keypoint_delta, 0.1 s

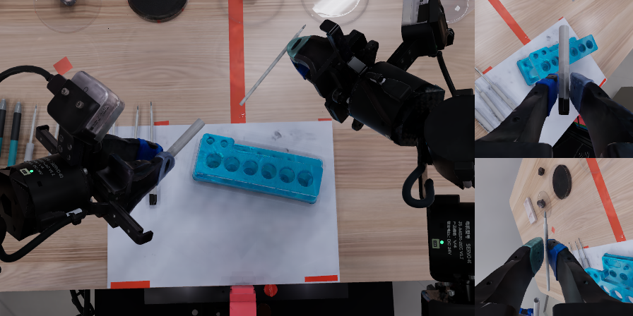R 61 521 180, -62 54 57, 44 84 -32, 2. L -70 515 69, 69 65 32, 68 -42 -60, 9. Camera 698, 0 99 13, 100 0 0

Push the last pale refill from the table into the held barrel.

R487500495500492505494486508 L500500500494504505506496494
